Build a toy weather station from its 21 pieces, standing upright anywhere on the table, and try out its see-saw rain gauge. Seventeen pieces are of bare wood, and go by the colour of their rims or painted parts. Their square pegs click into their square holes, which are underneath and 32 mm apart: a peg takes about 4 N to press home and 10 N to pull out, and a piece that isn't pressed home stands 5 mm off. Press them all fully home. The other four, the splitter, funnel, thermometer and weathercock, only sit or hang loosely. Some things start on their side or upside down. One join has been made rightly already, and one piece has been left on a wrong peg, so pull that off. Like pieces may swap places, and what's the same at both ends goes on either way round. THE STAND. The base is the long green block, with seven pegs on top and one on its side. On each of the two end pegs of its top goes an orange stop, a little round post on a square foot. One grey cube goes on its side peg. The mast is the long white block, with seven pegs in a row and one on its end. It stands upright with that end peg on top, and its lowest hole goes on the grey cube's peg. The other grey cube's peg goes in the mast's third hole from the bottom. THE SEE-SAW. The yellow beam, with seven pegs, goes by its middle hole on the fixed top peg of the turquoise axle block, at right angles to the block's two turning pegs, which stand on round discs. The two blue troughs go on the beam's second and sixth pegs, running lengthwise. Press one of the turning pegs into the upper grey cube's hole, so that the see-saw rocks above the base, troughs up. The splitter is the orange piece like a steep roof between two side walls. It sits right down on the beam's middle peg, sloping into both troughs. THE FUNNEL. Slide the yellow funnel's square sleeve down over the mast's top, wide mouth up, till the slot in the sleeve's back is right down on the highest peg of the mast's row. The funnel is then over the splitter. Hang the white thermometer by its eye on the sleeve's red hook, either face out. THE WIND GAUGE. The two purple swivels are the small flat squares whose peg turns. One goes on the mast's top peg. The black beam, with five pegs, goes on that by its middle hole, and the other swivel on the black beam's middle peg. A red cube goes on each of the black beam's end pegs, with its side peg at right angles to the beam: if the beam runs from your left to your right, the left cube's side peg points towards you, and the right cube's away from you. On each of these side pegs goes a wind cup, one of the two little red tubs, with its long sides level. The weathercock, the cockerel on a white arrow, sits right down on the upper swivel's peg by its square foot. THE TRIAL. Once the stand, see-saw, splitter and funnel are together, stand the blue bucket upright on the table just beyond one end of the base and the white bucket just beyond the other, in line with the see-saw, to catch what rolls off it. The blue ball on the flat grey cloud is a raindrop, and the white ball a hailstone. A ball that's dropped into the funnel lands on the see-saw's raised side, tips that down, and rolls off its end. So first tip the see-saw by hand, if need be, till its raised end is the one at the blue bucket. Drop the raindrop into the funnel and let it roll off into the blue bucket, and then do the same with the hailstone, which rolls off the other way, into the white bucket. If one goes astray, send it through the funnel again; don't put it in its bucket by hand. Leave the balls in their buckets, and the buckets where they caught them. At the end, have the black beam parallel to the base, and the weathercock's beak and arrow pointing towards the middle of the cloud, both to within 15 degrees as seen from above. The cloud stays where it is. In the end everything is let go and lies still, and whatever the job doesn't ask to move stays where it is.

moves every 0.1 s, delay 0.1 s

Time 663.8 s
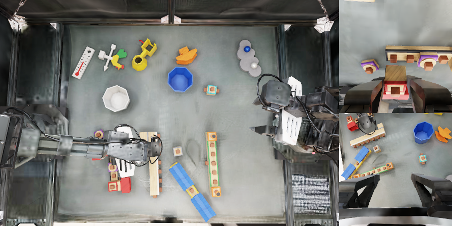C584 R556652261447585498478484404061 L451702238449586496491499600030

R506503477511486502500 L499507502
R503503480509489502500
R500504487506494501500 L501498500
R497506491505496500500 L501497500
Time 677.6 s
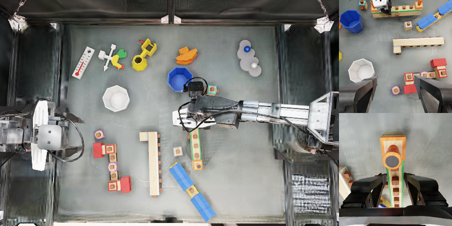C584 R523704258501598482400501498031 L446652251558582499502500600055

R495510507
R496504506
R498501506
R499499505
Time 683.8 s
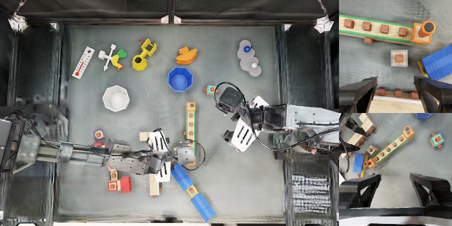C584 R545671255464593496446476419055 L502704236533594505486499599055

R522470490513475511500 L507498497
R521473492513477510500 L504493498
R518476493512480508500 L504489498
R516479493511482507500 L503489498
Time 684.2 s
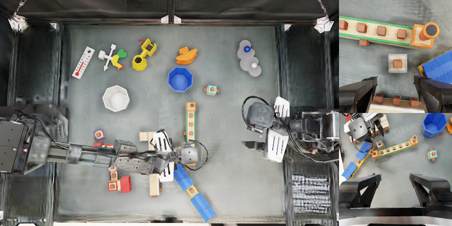C584 R553659253451587499476485404055 L504708236532595505486499599055

R512483494510485506500 L503489498
R510486495508488505500 L503489498
R507490495506491503500 L503489498
R505493496505493502500 L503489499
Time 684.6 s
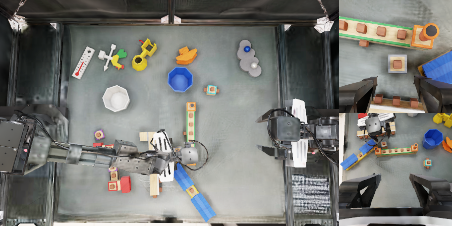C584 R559652251444583500493495400055 L504707236532595506486499599055

R501497497503495501500 L502491499
R498499498501497500500 L500496500
R497501499 L500498500
R497502499
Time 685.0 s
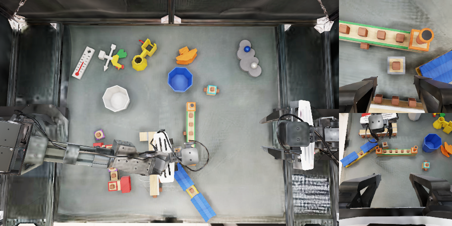C584 R560651250442581500498499400055 L505705235534594505486500599055

R497502499
R497501499
R497501500
R497501500
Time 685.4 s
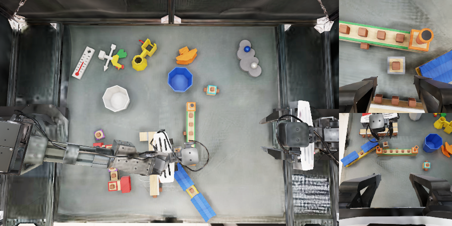C584 R560651250442582500499498400055 L505705235534594505486500599055

R498500500
hold
R499498500
R499498500
R499498500
hold
R499498500
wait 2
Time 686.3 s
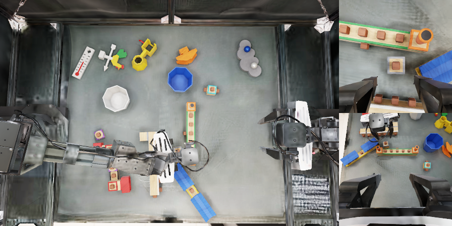C584 R560652250443582499499498400055 L505705235534594505486500599055

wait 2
L503508500
L506516501500501500500
L509524502
L510530503
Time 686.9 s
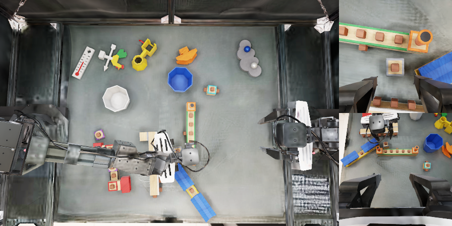C584 R560651250443582499499498400055 L506707235535594505487500599055

L508527504
L507522504
L504514504500500501462
L503509504500500501462
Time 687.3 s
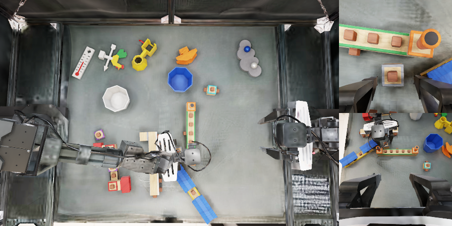C584 R560651250443582499499498400055 L508713234535594504488500599048

L502506504500499501476
L501507505500499501487
L500507505500499501487
L500506505500499501487
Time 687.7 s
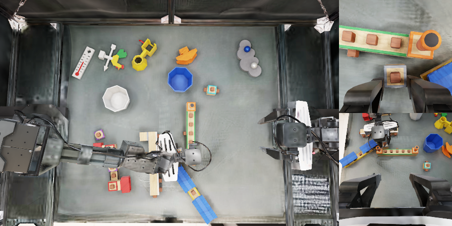C584 R560651250443582499499498400055 L509714234535594504488500599031

L500506504
L500506504
L499506504
L498505503
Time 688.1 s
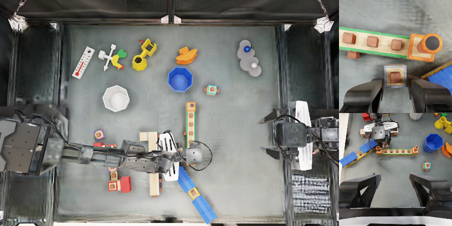C584 R560651250443582499499498400055 L509714235535593504488500599031

L498506503
L497506503
L497506503
L497506503
L497506503
L497506503
L497506503
L497506503
L497506503
L498496503500500501490
L499486503500500500490
L498475505500499500490
L499463507500497499490
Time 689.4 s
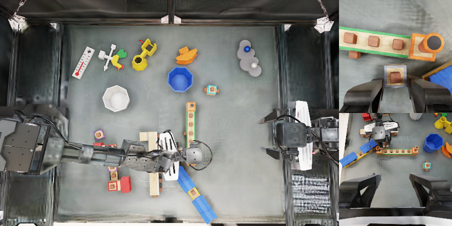C584 R560651250443582499499498400055 L509713235534594504488500599031

L497454514500494498490
L494450520499491499490
L490445532499486499490
L488442542499481499490
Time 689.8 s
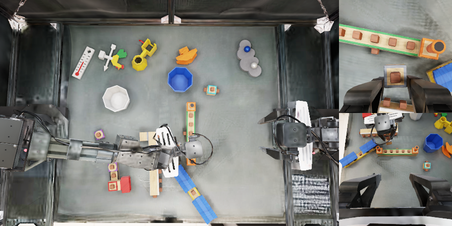C584 R560651250443582499499498400055 L507701241532595507480499598031

L486443549499478498490
L484446554500476498490
L481458559500474498490
L480467564500473498490
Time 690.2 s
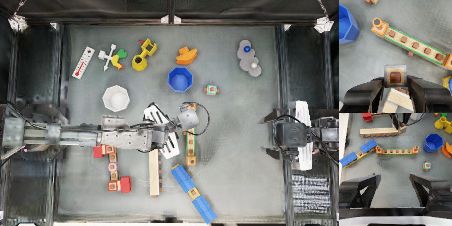C584 R560651250443582499499498400055 L502685259528595515454500589031

L480484566500472498490
L479498566501471498490
L480514562501473498490
L479527558501475499490
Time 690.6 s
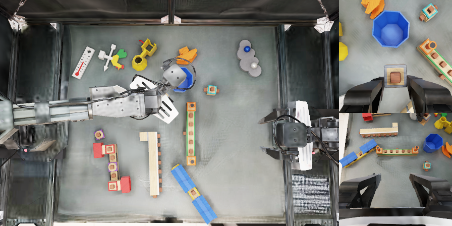C584 R560651250443582499499498400055 L496682283523594525426501567031

L482537549501479499490
L484543542501482500490
L488543530501487501490
L490542522501490501490
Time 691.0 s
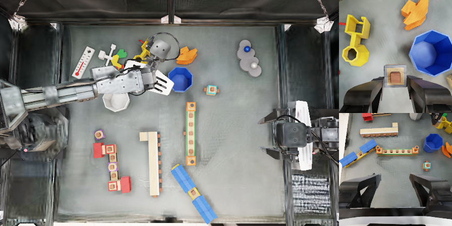C584 R560651250443582499499498400055 L490694301518593531411502545031

L493537512500494501490
L494533506500497501490
L496525501
L497519499
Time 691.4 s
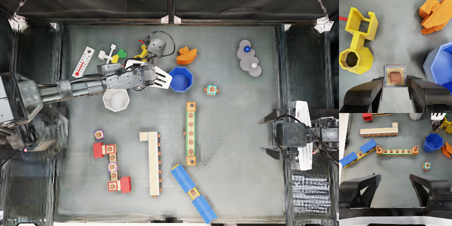C584 R560651250443582499499498400055 L489705306515593533408502538031

L497511499
L497506498
L496503498
L496503498
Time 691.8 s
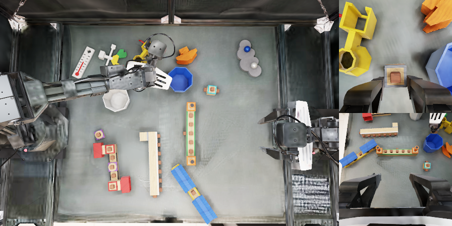C584 R560651250443582499499498400055 L489709306515593533408502539031

L496502498
L497501498
L498501498
hold
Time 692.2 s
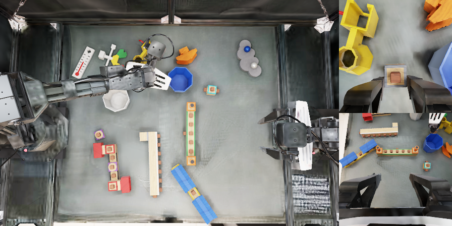C584 R560651250443582499499498400055 L488710306514593533408501538031

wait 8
L502498500
L501498500
hold
hold
hold
L500502500
L501505499
L501507499499500500490
L499510498
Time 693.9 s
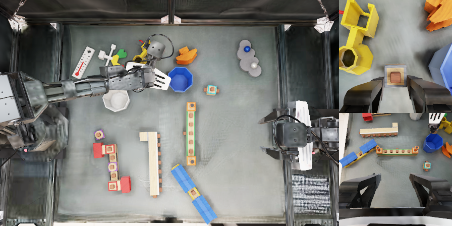C584 R560651250443582499499498400055 L488710306514593533407501538030

L498512499
L498514499
L498512500
L498510499
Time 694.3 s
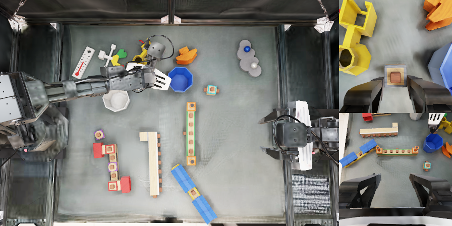C584 R560651250443582499499498400055 L488711306516593532407502538030

L497509500
L497508500
L497508500
L498508499
L498506499
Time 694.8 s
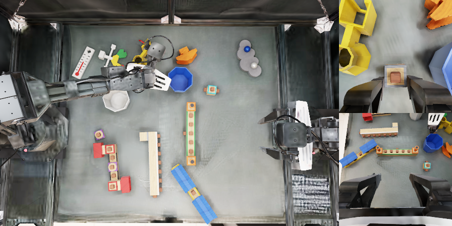C584 R560651250443582499499498400055 L488713305515593532407502538030

L499503500
hold
hold
hold
L500500500500500501525
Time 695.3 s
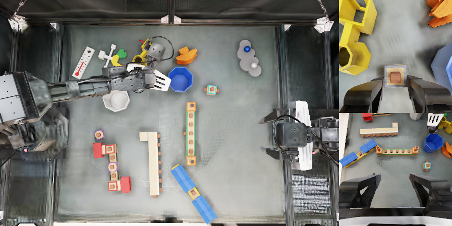C584 R560651250443582499499498400055 L488714305514594532407501538030

L500500500500500500525
L500500500500500500518
hold
hold
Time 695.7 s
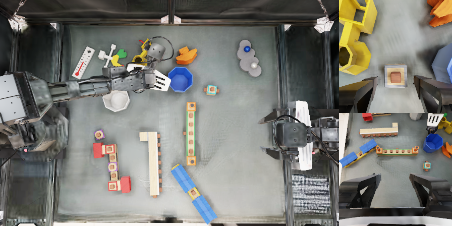C584 R560651250443582499499498400055 L488714305514594532407501538054

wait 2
L500490498
L500481496500500499500
L499471493501501498500
L499466490501503498500
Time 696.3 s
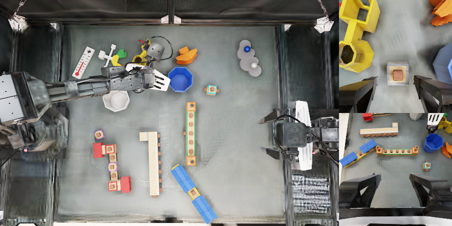C584 R560651250443582499499498400055 L487712305513594532407500537055

L499474486501506501506
L499483484500509503506
L500490480501514505500
L501494478501518506500
